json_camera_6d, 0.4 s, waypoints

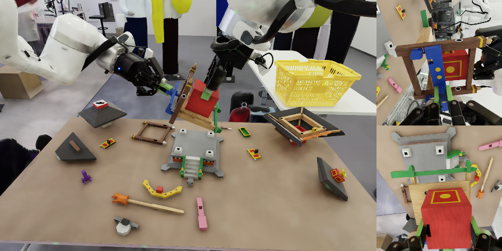R 50 -100 607, -38 73 57, -11 57 -81, 69. L -63 -107 622, 86 51 -4, 41 -74 -54, 13. Camera 577, 2 -82 -57
{"right": {"position": [0.050, -0.100, 0.607], "rotation": [0.919, 0.368, 0.139, -0.107, 0.575, -0.811], "gripper": 0.069}, "left": {"position": [-0.063, -0.107, 0.622], "rotation": [0.303, -0.450, 0.840, 0.407, -0.736, -0.541], "gripper": 0.013}}

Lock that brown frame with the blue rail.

{"right": {"position": [0.050, -0.100, 0.607], "rotation": [0.919, 0.368, 0.140, -0.107, 0.575, -0.811], "gripper": 0.029}, "left": {"position": [-0.061, -0.106, 0.627], "rotation": [0.325, -0.464, 0.824, 0.385, -0.731, -0.563], "gripper": 0.000}}
